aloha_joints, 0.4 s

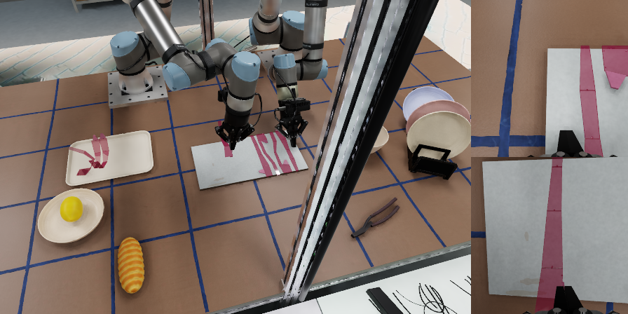R joints 110 -61 84 -110 -98 200, 590 -66 130, 0 -14 -99, 1 99 -14, 2. L joints -98 -118 -133 17 95 -7, 543 183 24, 58 0 -81, 0 -100 1, 0. Camera 1324 -241 918, -65 16 -75, 25 97 0
[-1.717, -2.058, -2.322, 0.297, 1.653, -0.130, 0.00, 1.913, -1.063, 1.461, -1.927, -1.710, 3.486, 0.02]

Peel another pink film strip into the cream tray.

[-1.715, -2.059, -2.322, 0.290, 1.653, -0.130, 0.01, 1.685, -1.293, 1.780, -2.048, -1.718, 3.258, 0.00]
